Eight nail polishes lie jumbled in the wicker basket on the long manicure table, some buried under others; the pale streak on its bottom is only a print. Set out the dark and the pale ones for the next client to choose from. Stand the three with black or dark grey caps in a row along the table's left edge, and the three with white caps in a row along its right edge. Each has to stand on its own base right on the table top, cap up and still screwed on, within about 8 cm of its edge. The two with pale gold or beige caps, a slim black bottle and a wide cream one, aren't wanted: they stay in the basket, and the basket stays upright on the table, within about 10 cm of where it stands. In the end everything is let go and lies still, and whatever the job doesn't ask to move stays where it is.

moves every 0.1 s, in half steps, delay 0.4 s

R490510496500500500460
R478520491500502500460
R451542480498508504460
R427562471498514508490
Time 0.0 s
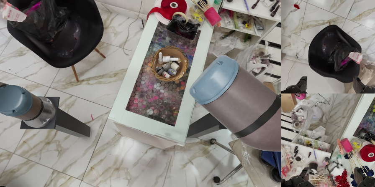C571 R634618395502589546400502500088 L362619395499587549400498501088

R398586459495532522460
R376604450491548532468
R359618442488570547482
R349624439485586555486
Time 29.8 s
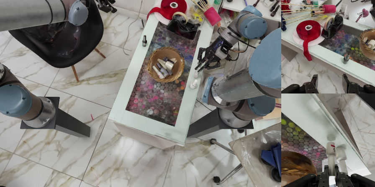C571 R571703349447572455559493419014 L471671415555583510516501401050

R502512502506500504490 L635548382507558522500
R500510502 L650552369509576524500
R500506500 L658550361509588526500
R500504500500500502524 L661552356507596524500
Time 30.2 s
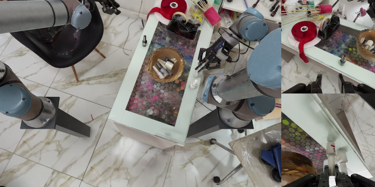C571 R571704350445572458559498419014 L477672410554584508513501401034

R498502498500500502524 L663552354505600522500
R498502498500500502524 L663554352501602518500
R498502498500500500524 L663558352499602516500
R506486504500500500522 L656564361497590512500
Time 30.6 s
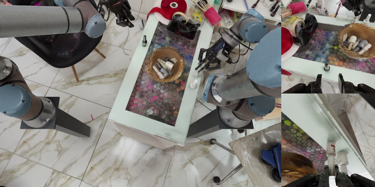C571 R571705350444572459559500419014 L494678395547588497484504401034

R512470509500500500507 L650572367496578508500
R529440521 L627576386496556504500
R546414532 L606580403498538502500
R554404540 L575574428498522502500
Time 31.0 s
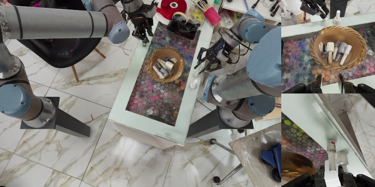C571 R571705350444572459559501419034 L514684378534592480445503416034

R560402543 L552566450498512500500
R554416538 L533546468500506500500
R548432532 L519530483
R533452522 L510518492
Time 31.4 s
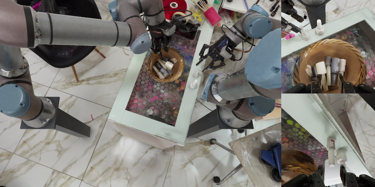C571 R574700352444572459559501419038 L530692364526592471425500434034

R521470513 L504510496
R512482507 L502506498
R506490504 L500506498
R504494502 L500504498
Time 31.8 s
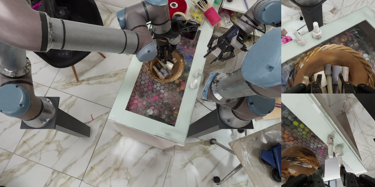C571 R580690357443572459559501419038 L534698360524592470423500436034

R502496502 L500504500
hold
hold
hold
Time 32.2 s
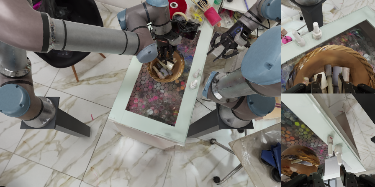C571 R582687358443572459559501419038 L535699359525592470423500437034

hold
hold
hold
L485508515513496517489
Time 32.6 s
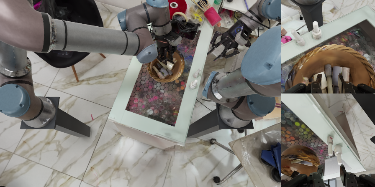C571 R582686358444572459559501419038 L535700359524592470423500437034

L471518531528492533489
L458532544542488548489
L448540554553486558490
L452548550549488554500
L458552544544488546500
L469548529531492531500
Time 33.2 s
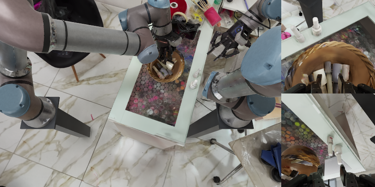C571 R582686358444572459559501419038 L533701361519595475424498435029

L481544519519496519500
L488536511510498510500
L494532504504500506500
L496528502
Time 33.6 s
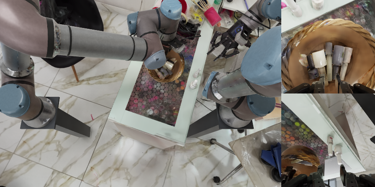C571 R582686358444572459559501419038 L528706367498600494428495431023

L496526500
L498520500
L498514498
L498510498502500500477
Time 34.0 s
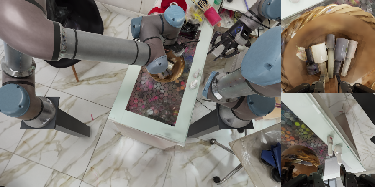C571 R582687358444572459559501419038 L526711369492600501429495429023

L498506498502500500477
L498504498500500500477
hold
L500500500500500500490
